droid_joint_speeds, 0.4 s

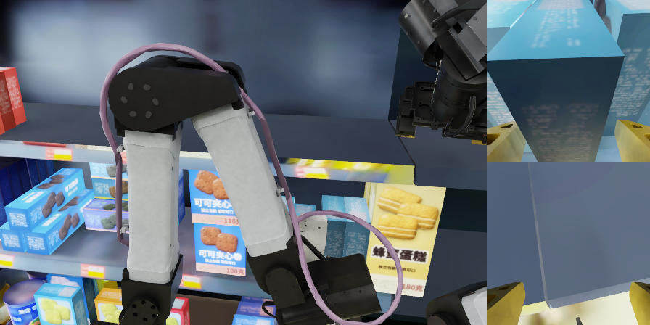R joints 35 46 69 -75 34 34, 192 -190 306, 74 -17 -65, -21 -98 1, 76. L joints -85 95 25 0 -74 -67, 177 -2 74, 97 -2 -26, -2 -100 -3, 62. Camera -401 4 487, 91 15 -38, 16 -99 0

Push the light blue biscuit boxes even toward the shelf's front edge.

[0.00, 0.00, 0.00, 0.00, 0.00, 0.00, 0.19, -0.16, 0.08, 0.19, -0.80, -0.08, -0.73, 0.35]
